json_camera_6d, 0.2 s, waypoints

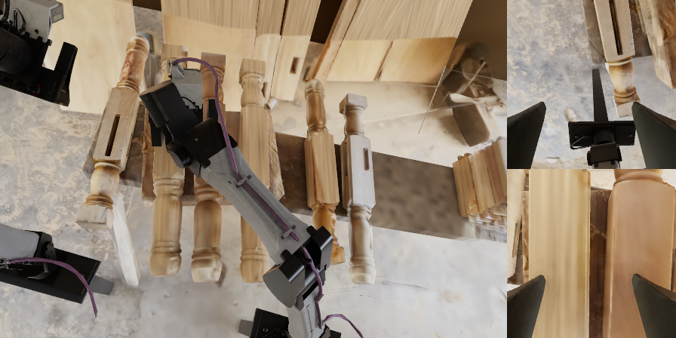R -156 -88 730, -18 -40 90, 98 -1 19, 87. L -387 -144 587, -6 -3 100, 95 32 6, 86. Camera 850, 21 -39 -90
{"right": {"position": [-0.156, -0.088, 0.730], "rotation": [0.069, -0.915, -0.397, 0.982, -0.008, 0.189], "gripper": 0.087}, "left": {"position": [-0.387, -0.144, 0.587], "rotation": [0.322, -0.947, -0.009, 0.945, 0.321, 0.062], "gripper": 0.086}}

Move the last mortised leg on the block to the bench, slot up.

{"right": {"position": [-0.175, -0.100, 0.716], "rotation": [0.112, -0.897, -0.427, 0.980, 0.027, 0.199], "gripper": 0.087}, "left": {"position": [-0.387, -0.144, 0.587], "rotation": [0.319, -0.947, -0.017, 0.946, 0.318, 0.064], "gripper": 0.087}}
